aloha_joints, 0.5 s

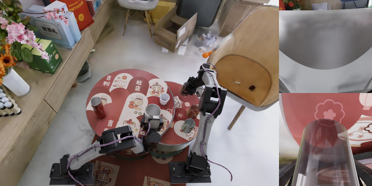R joints -15 146 120 -57 -27 103, 516 -371 23, 23 40 -89, -89 45 -3, 65. L joints -73 148 74 69 -72 1, 295 -118 62, 100 -2 -2, -2 -100 -8, 80. Camera -129 -27 975, 54 -2 -84, -1 -100 2
[-1.276, 2.576, 1.290, 1.210, -1.262, 0.009, 0.89, -0.265, 2.544, 2.092, -0.989, -0.465, 1.800, 0.72]

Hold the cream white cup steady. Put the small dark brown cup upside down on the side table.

[-1.284, 2.615, 1.322, 1.270, -1.286, -0.006, 0.43, -0.271, 2.576, 2.037, -0.916, -0.435, 1.861, 0.26]
